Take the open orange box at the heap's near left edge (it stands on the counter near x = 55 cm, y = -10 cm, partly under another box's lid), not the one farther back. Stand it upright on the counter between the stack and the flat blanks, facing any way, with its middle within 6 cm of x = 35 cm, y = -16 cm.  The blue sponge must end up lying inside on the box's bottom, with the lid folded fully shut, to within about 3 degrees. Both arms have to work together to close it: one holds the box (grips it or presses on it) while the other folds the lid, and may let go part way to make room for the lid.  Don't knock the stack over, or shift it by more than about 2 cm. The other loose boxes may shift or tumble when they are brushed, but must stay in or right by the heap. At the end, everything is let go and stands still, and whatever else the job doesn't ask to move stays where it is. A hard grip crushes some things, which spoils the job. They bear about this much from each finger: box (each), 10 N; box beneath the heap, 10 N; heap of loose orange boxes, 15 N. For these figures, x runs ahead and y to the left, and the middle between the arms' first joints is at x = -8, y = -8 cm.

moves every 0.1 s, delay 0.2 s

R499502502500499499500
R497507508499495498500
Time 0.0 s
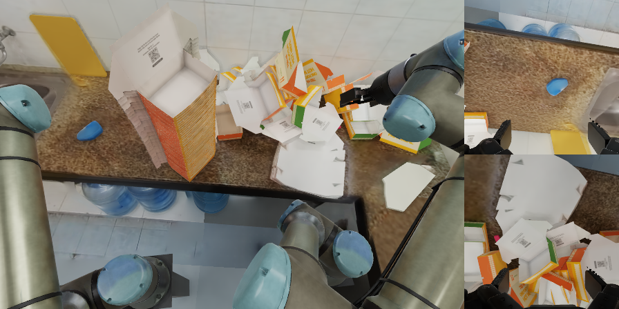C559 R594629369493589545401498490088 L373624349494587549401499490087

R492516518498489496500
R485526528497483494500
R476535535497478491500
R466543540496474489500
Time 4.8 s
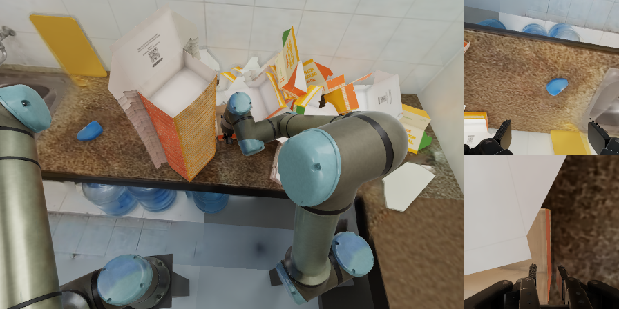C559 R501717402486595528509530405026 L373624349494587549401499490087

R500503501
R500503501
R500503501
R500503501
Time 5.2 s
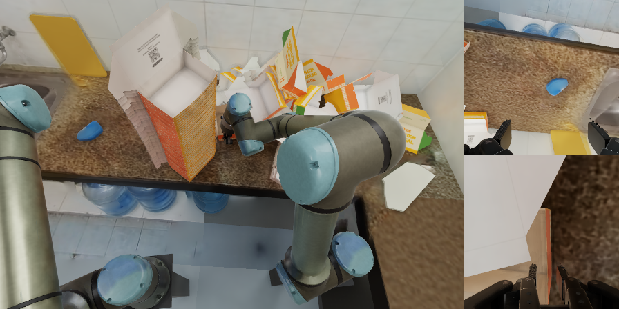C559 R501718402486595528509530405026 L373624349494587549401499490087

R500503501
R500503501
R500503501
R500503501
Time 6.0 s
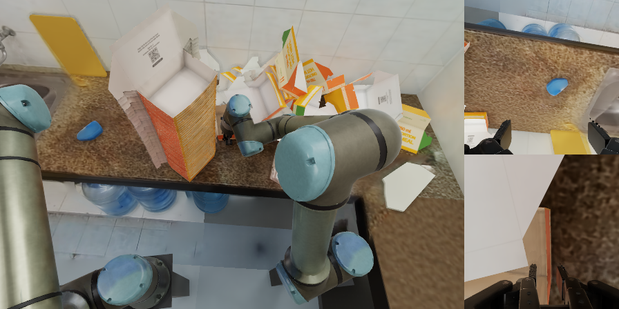C559 R500720402486595528509530405026 L373624349494587549401499490087

hold
R500500500499499500481
R499500500499499500481
R500500500500500500483
hold
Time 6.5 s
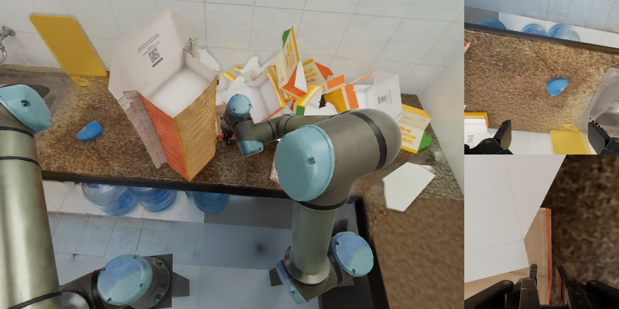C559 R500720402486595527510529405008 L373624349494587549401499490087

hold
hold
hold
hold
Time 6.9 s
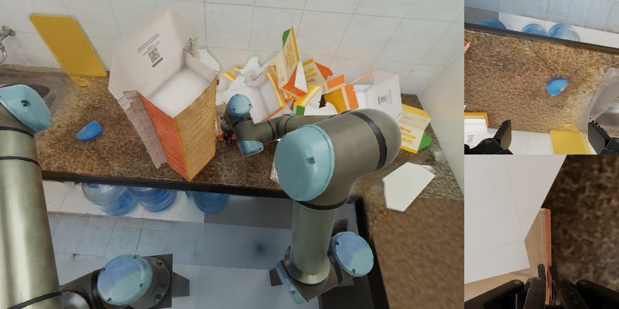C559 R501720402486595528509530405007 L373624349494587549401499490087

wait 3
R503500495
R507501491499500500500
R510502487
R510501488
R509501487499499501500
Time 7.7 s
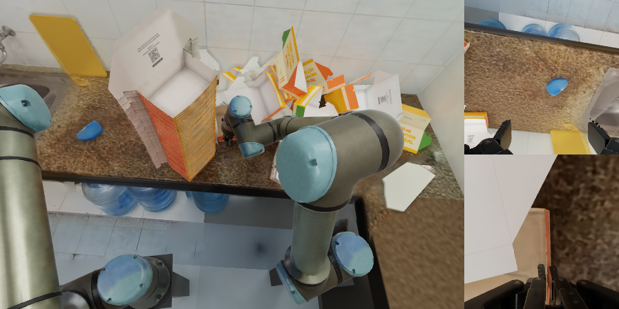C559 R502720400486595527509529405007 L373624349494587549401499490087

R509501487
R509501486
R509501486
R508501486499500501500
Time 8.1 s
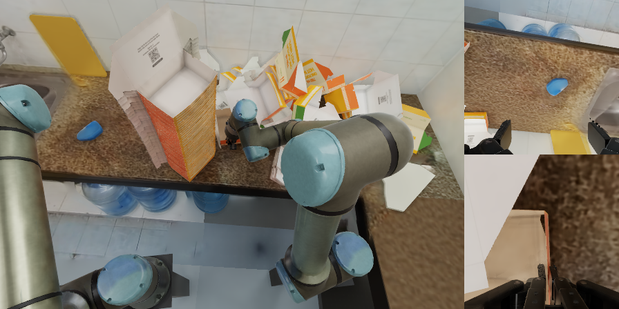C559 R505721395485595526510528405007 L373624349494587549401499490087

R508501486
R507501485499499502500
R507500486
R507501485499499501500
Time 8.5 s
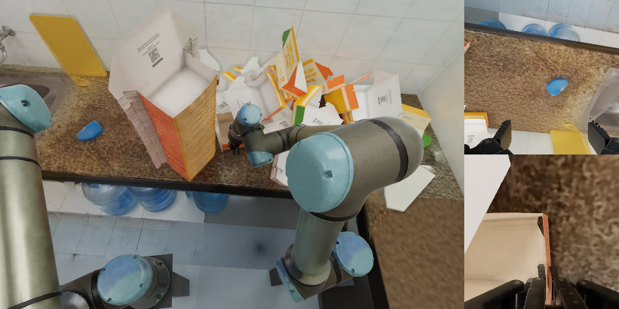C559 R508721390483595525510527404007 L373624349494587549401499490087

R507500485
R507501484499500501500
R506500486
R506500486
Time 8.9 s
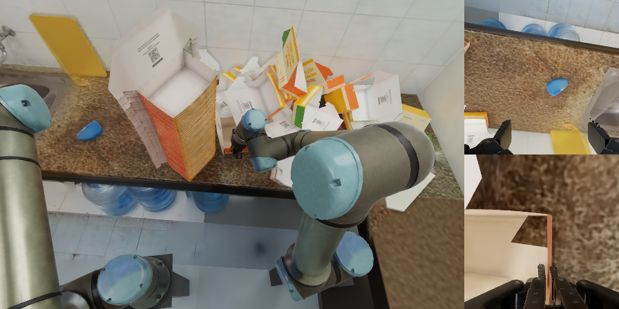C559 R510722384482595524511526404007 L373624349494587549401499490087

R506500485499499500500
R506500484
R506500485
R506500485
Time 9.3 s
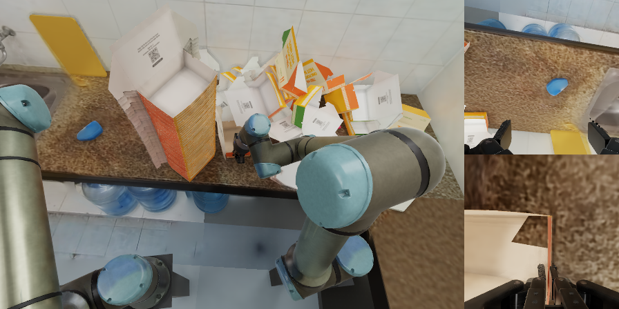C559 R512722379481595523511525404007 L373624349494587549401499490087

R506500485
R505500484
R505500485
R505500485
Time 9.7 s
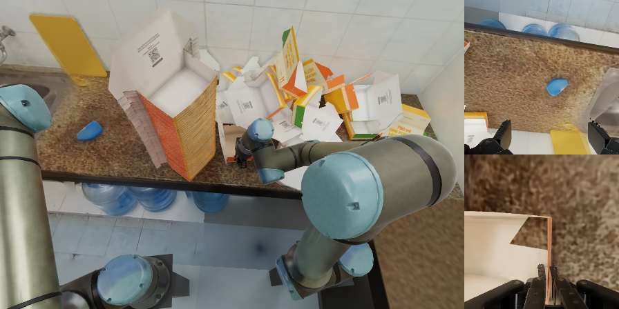C559 R514722373481596523511525404007 L373624349494587549401499490087

R505500485
R505500484500499500500
R505500485
R505500484
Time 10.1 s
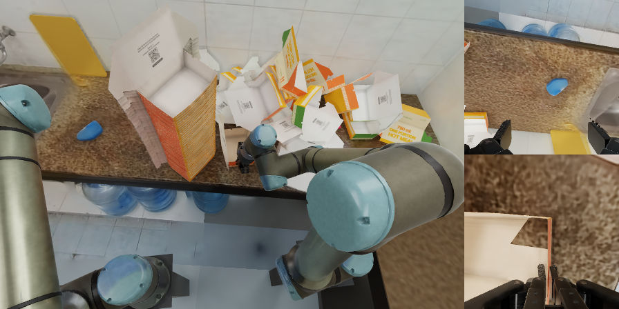C559 R516722368481596523511525404007 L373624349494587549401499490087

R505500485
R505500484
R505500485
R503500490
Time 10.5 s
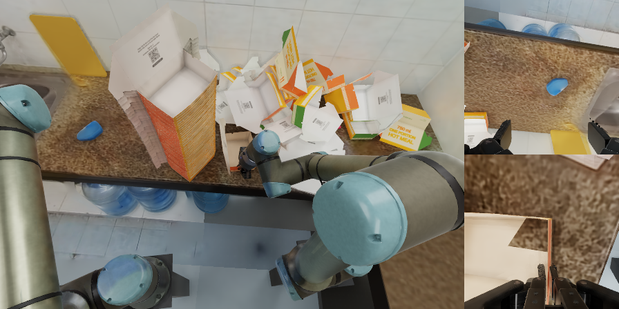C559 R517722363481596523512525404007 L373624349494587549401499490087

R503500492
R503500491
R504500489
R503500490500499500500
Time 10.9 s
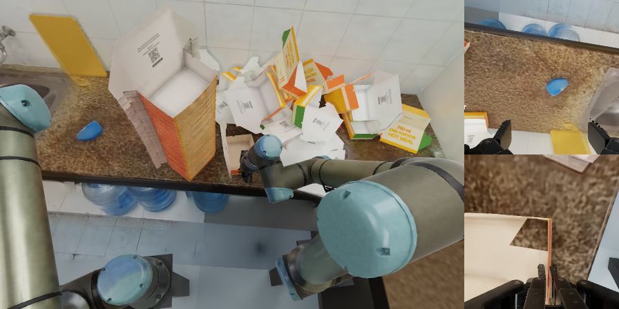C559 R518722359481596523512525404007 L373624349494587549401499490087

R503500491
R502500491
R502500493
R502500494
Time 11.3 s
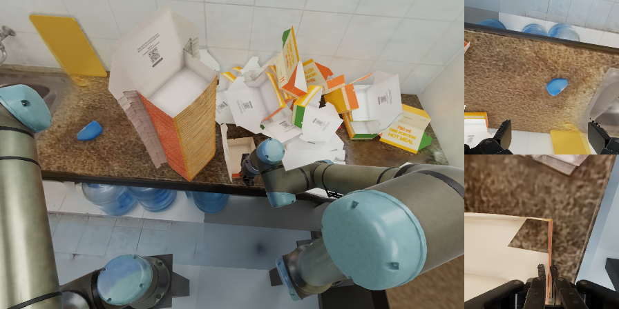C559 R519722355481595523513525404007 L373624349494587549401499490087

R502500494
R502500494
R502500495
R502500496
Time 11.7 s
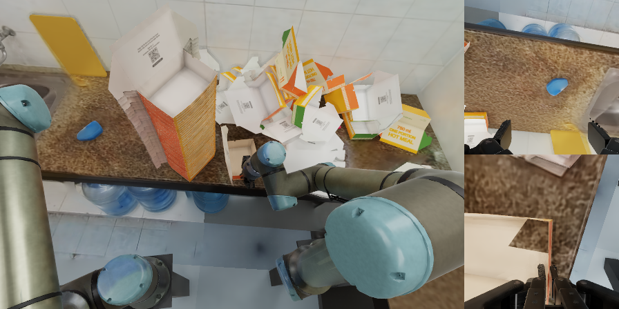C559 R520722353481595523513525404007 L373624349494587549401499490087

R502500496
R502500496
R502500496
R501500497
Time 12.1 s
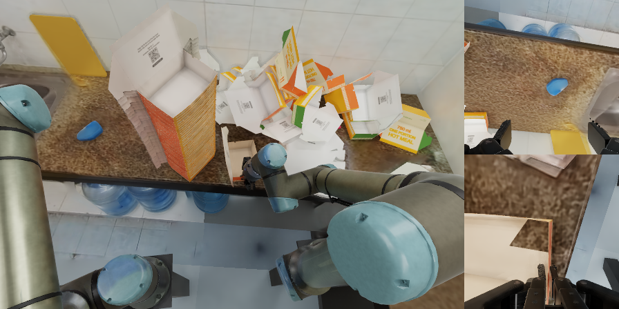C559 R520722352481595523513525404007 L373624349494587549401499490087

R501501497
R501501497
R502500497
R502500497
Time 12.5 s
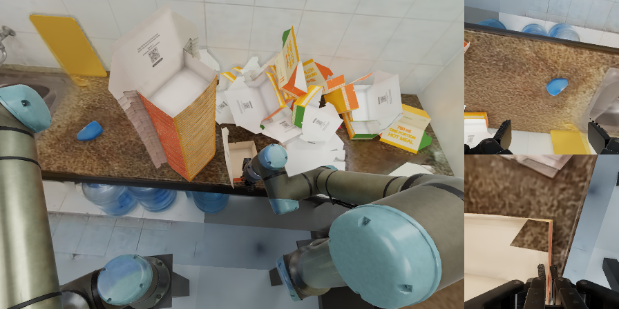C559 R520722351481595522513525404007 L373624349494587549401499490087

R502500496
R501501496
R501500497
R501501497
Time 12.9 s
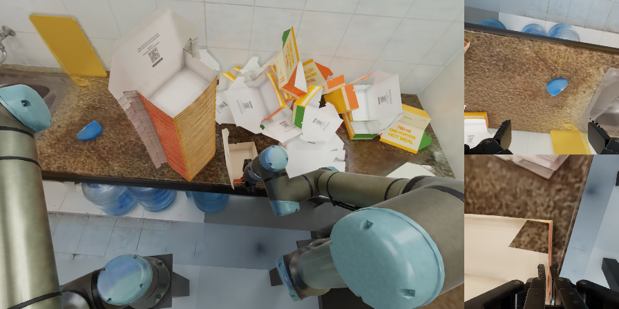C559 R521722350481595523513525404007 L373624349494587549401499490087

R502500497
R501500498
hold
hold
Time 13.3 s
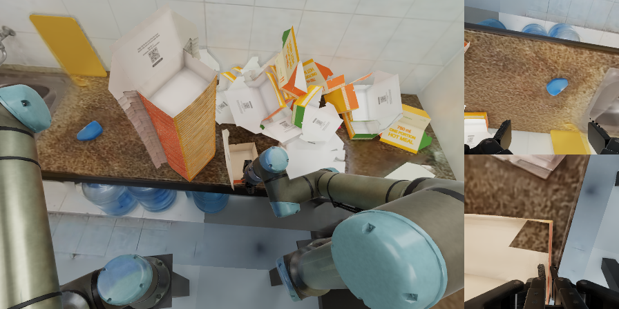C559 R521722349481595523513525404007 L373624349494587549401499490087

hold
R502495499500500500518
R502489499500500500518
R502483499500500500516
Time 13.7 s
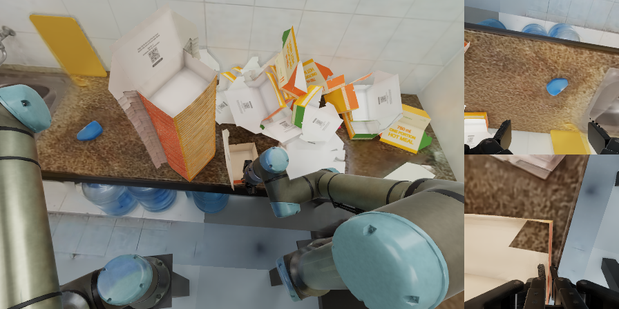C559 R521721349481596522513525404009 L373624349494587549401499490087

R501482500
R502482500
R502483500
R501483499
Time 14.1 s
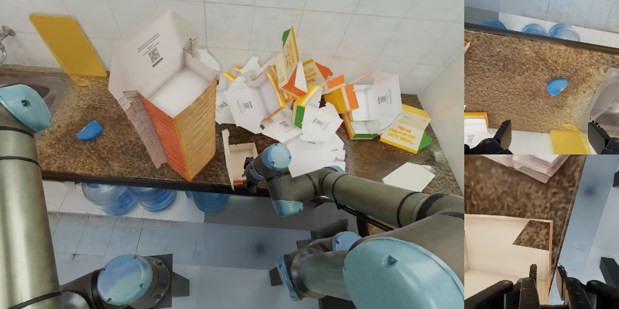C559 R522715348481596522513525404025 L373624349494587549401499490087

R501487499
R500492500
R500498500
hold
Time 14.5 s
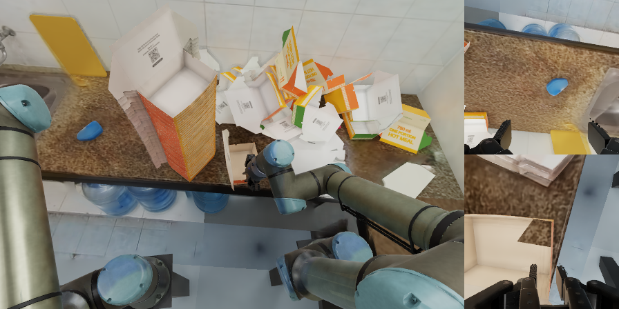C559 R522711348481596522513525404025 L373624349494587549401499490087

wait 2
R502500502499502501500
R507501507495510504500
R514502514489521508500
R521501521484533512500
R528500526479542514500
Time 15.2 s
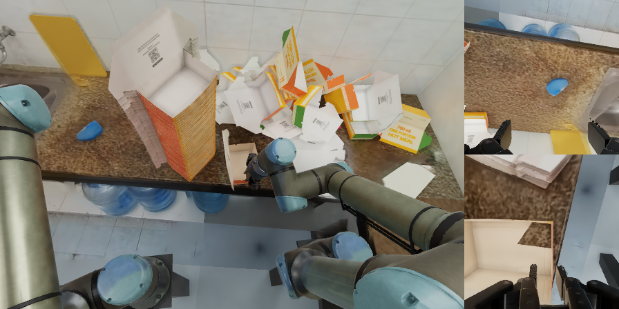C559 R524711350479596519502520402025 L373624349494587549401499490087

R533497529476549517500
R537494531474553519500
R539490532474554520500
R540486532475552520500
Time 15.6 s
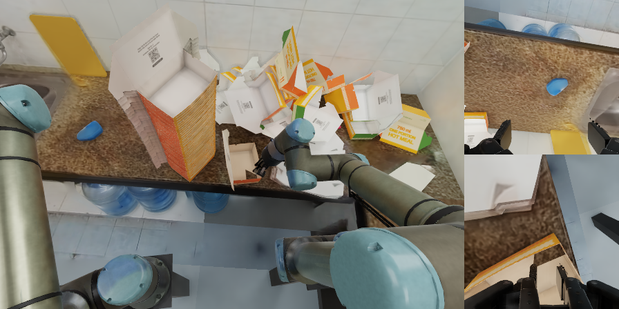C559 R535710360467594507446487417025 L373624349494587549401499490087

R539484530477548519500
R536484525481542517500
R530486520485533514500
R519490513490521509500
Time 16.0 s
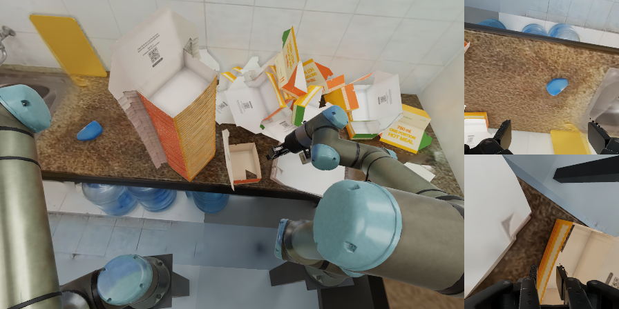C559 R549705370449586507417453470025 L373624349494587549401499490087

R509495506496509504500
R502499502
hold
hold
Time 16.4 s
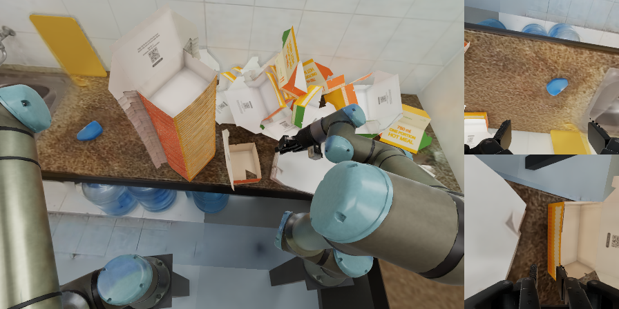C559 R554703373444582510417445490025 L373624349494587549401499490087

hold
L499502503
L495506512498503501500
L490514525495506502500
L485522539492510503500
L481533550490512504500
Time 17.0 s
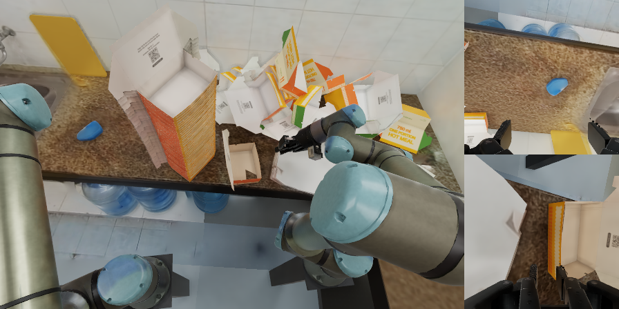C559 R554703374444582510417444490025 L371626353495588547400498493087

L478543559488515504500
L477554566487517505500
L477565570486519504500
L479576571486521504500
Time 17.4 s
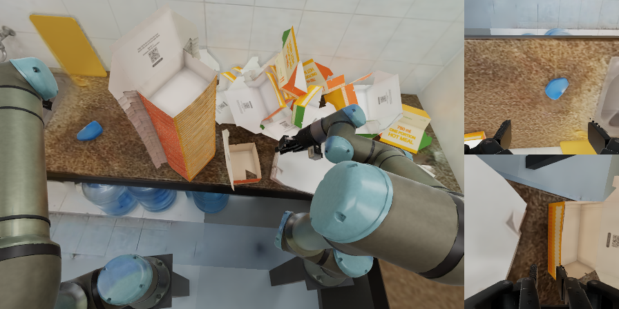C559 R554703374444582510417444490025 L364640372498594535401493511087

L480586569485522503500
L484594565486522502500
L487598558486521501500
L491599550487520501500
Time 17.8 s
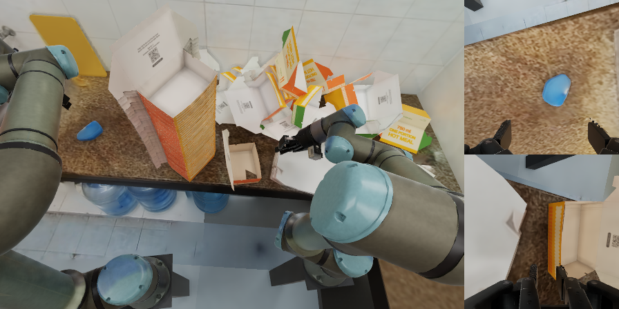C559 R554703374444582510417444490025 L357670397501598517408494538087

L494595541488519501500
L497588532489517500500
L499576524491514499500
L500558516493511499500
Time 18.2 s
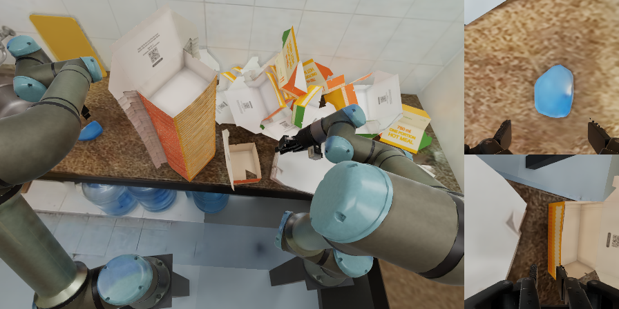C559 R554703374444582510417444490025 L354704413502600502420501559087

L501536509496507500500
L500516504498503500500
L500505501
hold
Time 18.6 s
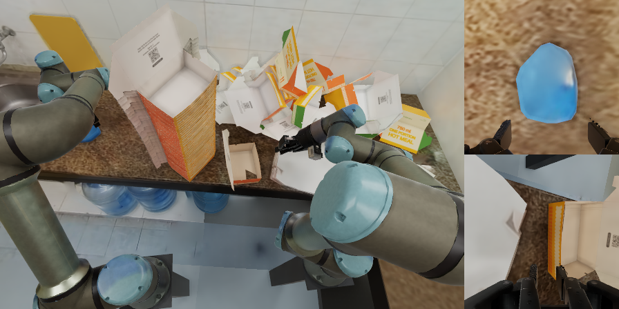C559 R554703374444582510417444490025 L354720417503600495426505567087

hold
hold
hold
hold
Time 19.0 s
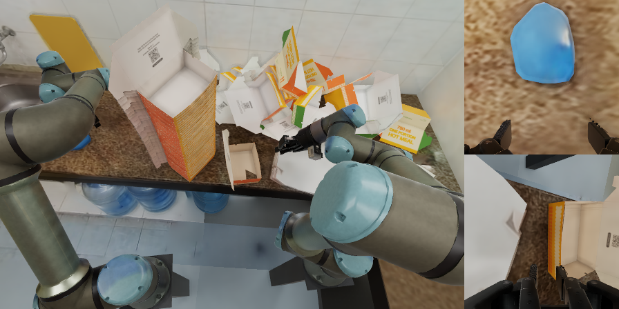C559 R554703374444582510417444490025 L354720418503600495426506567087

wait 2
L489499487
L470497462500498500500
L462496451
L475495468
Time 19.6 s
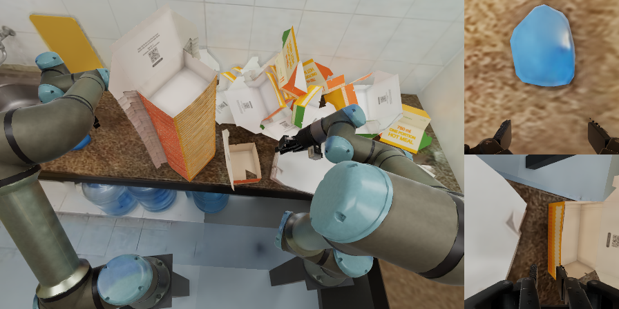C559 R554703374444582510417444490025 L350720413503600494426506567087

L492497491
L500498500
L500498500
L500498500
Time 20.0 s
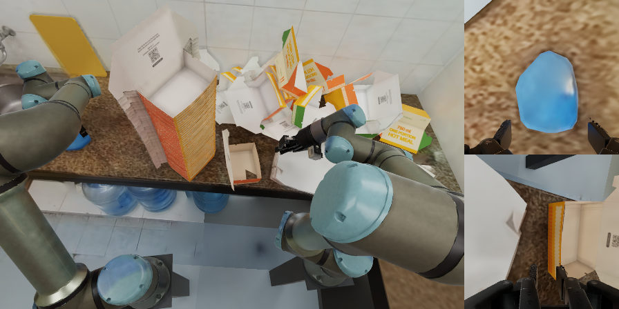C559 R554703374444582510417444490025 L344719405503600495425506566087

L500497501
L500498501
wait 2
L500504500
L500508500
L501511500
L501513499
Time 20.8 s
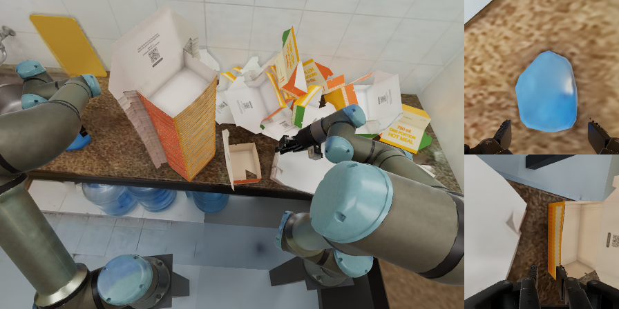C559 R554703374444582510417444490025 L344719405503600495425505566087

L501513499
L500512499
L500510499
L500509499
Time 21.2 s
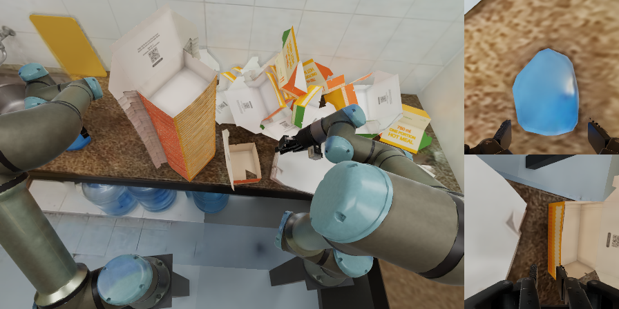C559 R554703374444582510417444490025 L344723405503600495425505566087

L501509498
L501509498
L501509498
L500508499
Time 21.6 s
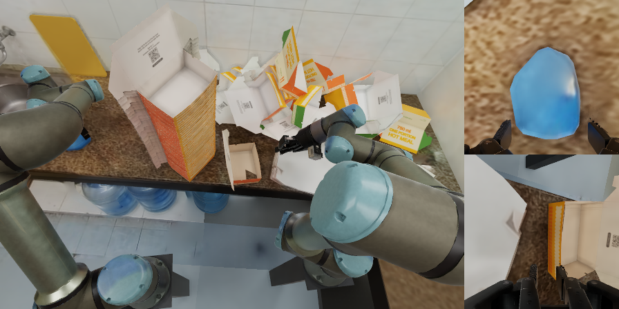C559 R554703374444582510417444490025 L344725405503600495425505566087

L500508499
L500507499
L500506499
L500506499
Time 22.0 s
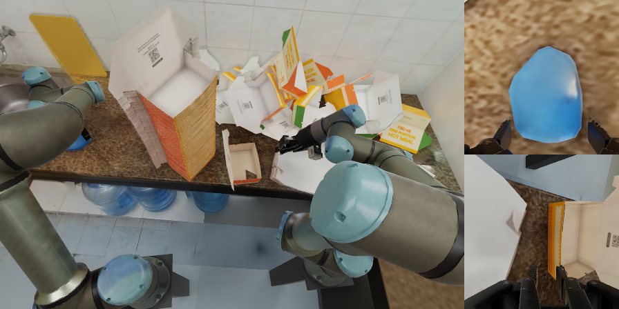C559 R554703374444582510417444490025 L344726405503600495425505566087

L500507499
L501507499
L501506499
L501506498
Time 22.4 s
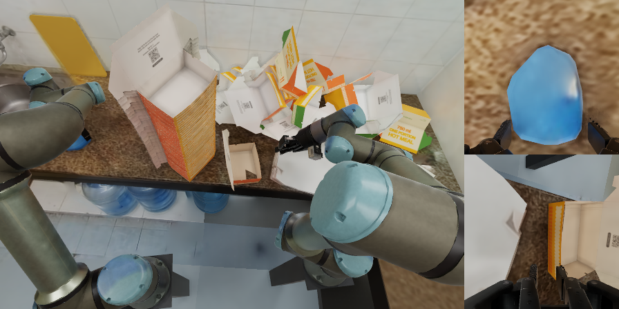C559 R554703374444582510417444490025 L344727405503600495425505566087

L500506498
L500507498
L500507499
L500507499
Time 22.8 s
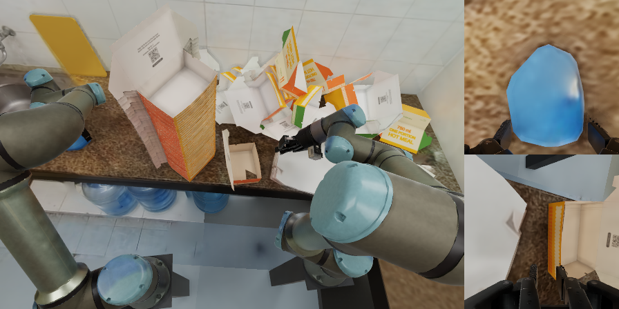C559 R554703374444582510417444490025 L344728405503600495425505566087

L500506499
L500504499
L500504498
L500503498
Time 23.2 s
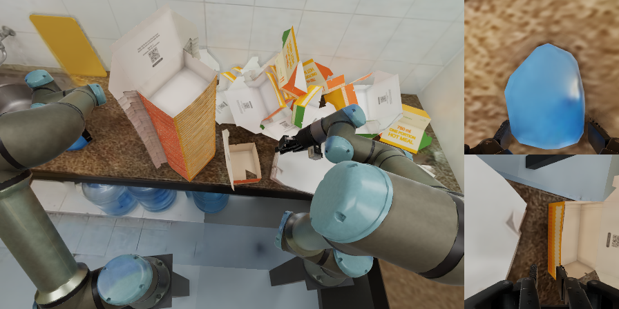C559 R554703374444582510417444490025 L344729405503600495425505566087

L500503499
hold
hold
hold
